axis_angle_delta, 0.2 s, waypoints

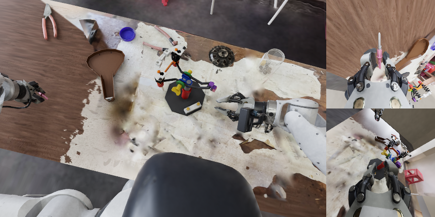R 428 -105 229, 5 96 -26, 84 10 53, 22. L 366 603 96, 32 -1 -95, 91 -29 31, 16. Camera 159 27 868, 31 7 -95, 22 -98 0

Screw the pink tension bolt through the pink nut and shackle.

right position: -0.5 0.5 0.3; rotation: -0.36 -0.70 0.61 6.4; gripper: 2.2
left position: -0.6 -3.5 0.0; rotation: -0.84 -0.53 -0.09 3.0; gripper: 0.0
